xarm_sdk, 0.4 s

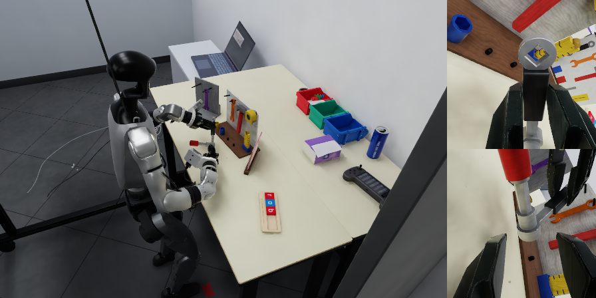R 253 -17 72, 33 94 -12, 48 -6 88, 40. L 307 80 105, 84 -23 -49, 21 -69 69, 18. Camera -80 -961 913, 30 71 -64, 92 -39 0
right.set_servo_cartesian([253.1, -17.0, 71.8, 97.7, -27.8, 157.0])
right.set_gripper_position(402)
left.set_servo_cartesian([307.5, 79.7, 105.2, 125.5, -32.4, 53.8])
left.set_gripper_position(180)

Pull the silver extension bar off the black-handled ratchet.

right.set_servo_cartesian([257.4, -16.9, 67.4, 102.5, -13.4, 174.0])
right.set_gripper_position(410)
left.set_servo_cartesian([306.7, 79.3, 103.6, 125.7, -32.1, 53.6])
left.set_gripper_position(0)
